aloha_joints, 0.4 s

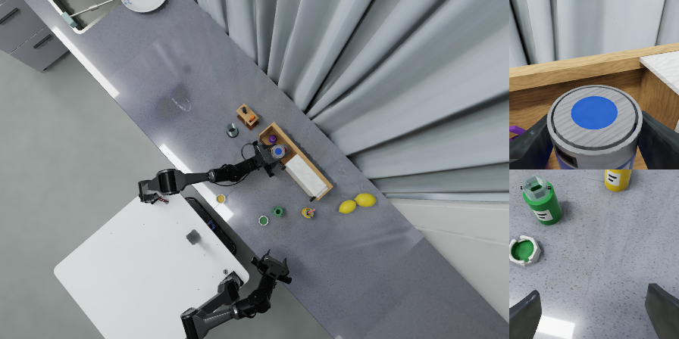R joints -22 59 -50 33 57 -49, 261 -298 140, 63 22 -74, 33 -95 0, 69. L joints -31 121 -90 -55 -20 46, 560 24 101, 94 -25 -25, -26 -97 0, 60. Camera 358 -55 1299, 6 7 -100, 75 -66 0
[-0.542, 2.107, -1.564, -0.961, -0.343, 0.804, 0.58, -0.382, 1.034, -0.877, 0.573, 0.988, -0.856, 0.66]

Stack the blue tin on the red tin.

[-0.523, 2.189, -1.686, -1.056, -0.291, 0.896, 0.18, -0.382, 1.034, -0.877, 0.573, 0.988, -0.856, 0.67]
